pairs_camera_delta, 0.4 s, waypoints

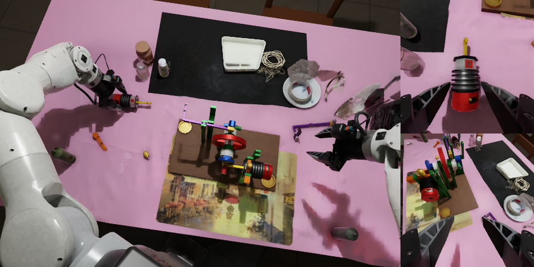R 338 35 785, -48 2 88, 48 -83 28, 56. L -296 -125 1025, 38 37 85, -9 93 -37, 63. Camera 960, 0 -33 -95

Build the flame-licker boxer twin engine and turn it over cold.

R: position x=+0 y=+0 z=-1 rotation rx=-0.1 ry=-0.1 rz=-0.3 grip=-1 | L: position x=+3 y=-1 z=-1 rotation rx=-4.8 ry=-0.3 rz=-0.3 grip=-1
